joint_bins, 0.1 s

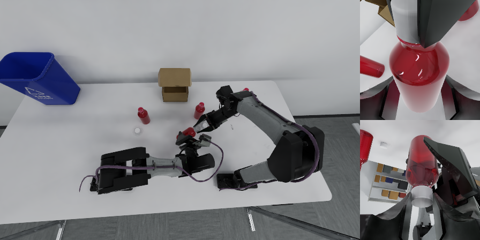R joints 15 94 68 -63 -39 73, 234 -109 159, -15 61 -78, -86 -46 -20, 30. L joints -81 119 63 11 -77 -8, 227 -51 85, 99 0 -16, -10 -80 -59, 56. Camera -1 1 728, 44 -3 -90, -1 -100 3

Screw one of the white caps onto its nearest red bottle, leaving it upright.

129 124 124 128 128 158 59 128 128 128 128 128 128 149
